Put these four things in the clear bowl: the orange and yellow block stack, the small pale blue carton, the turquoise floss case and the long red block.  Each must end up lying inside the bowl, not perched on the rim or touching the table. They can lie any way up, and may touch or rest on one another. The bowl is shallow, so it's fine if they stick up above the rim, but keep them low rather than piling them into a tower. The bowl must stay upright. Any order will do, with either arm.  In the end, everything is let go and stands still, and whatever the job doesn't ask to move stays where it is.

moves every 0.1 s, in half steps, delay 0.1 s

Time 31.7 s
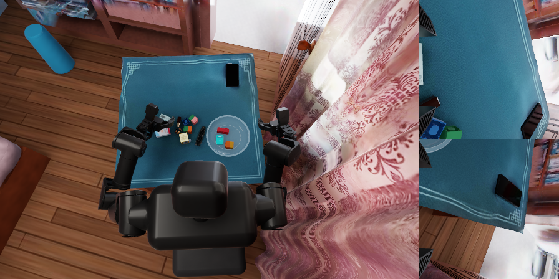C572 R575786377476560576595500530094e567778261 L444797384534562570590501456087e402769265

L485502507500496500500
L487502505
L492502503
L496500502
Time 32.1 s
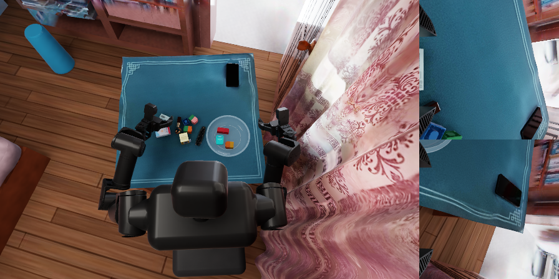C572 R575786377476560576595500530094e567778261 L442798385533562571590500457087e402769265

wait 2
L498514502
L498530502
L500552498
L500562498
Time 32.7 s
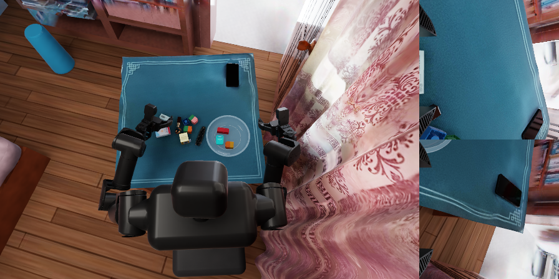C572 R575786377476560576595500530094e567778261 L441802386533562572591501458087e402769264

L500552496
L502538496
L504516498500498498460
L502506496500498498460
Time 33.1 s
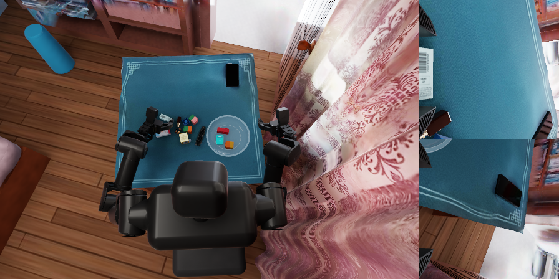C572 R575786377476560576595500530094e567778261 L441810386533562571591500458082e403770262

L500488498500500500460
L500474500500500500460
L500442502502500500460
L498418504502500500460
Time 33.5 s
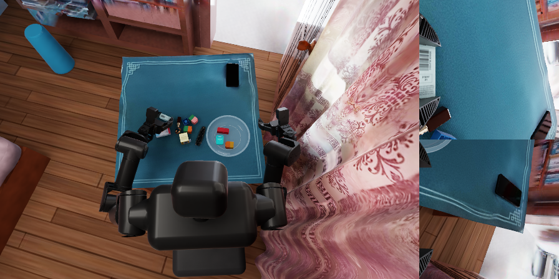C572 R575786377476560576595500530094e567778261 L442805384533563571591499458066e403770263

L497440506
L497474506
hold
hold
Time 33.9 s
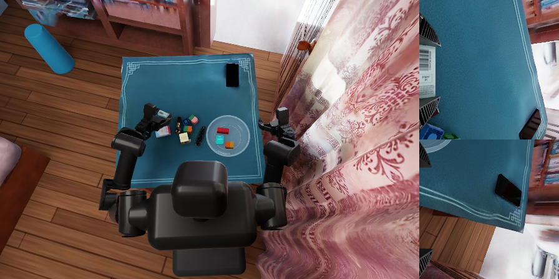C572 R575786377476560576595500530094e567778261 L441798385533562571591500458066e402769265

hold
L521492496500504500490
L539486492500508500490
L562484488500516500490
L572488485500520500490
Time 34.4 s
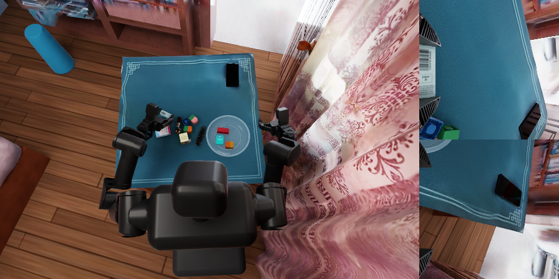C572 R575786377476560576595500530094e567778261 L448796384537562569588500453066e402769266

L572490483500522500490
L570494483500522500490
L572496485502522500490
L574498486502522500490
